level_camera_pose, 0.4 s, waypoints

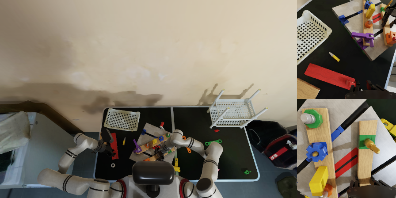R 59 1230 236, -31 94 -15, 43 0 -90, 32. L -243 1177 254, 33 94 1, 51 -17 -85, 22. Camera 1329, 0 87 50, 100 0 0
R515808309469594485543500410032 L439794314533594501551483415022

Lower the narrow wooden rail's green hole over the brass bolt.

R515808309469594485543500410047 L439794314533594501550483415021
